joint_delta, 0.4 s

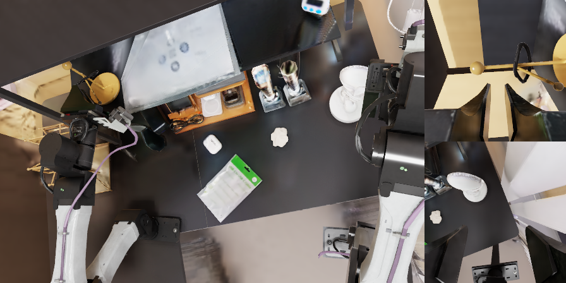R joints -10 77 115 -81 -1 -1, 270 -351 391, 72 -10 -68, -14 -99 0, 76. L joints 3 46 49 -8 1 90, 319 359 374, 100 4 -7, -7 0 -100, 18. Camera 20 -239 1083, 22 32 -92, 7 -95 -31

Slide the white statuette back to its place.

R500500500500500500501 L504468512445508500501
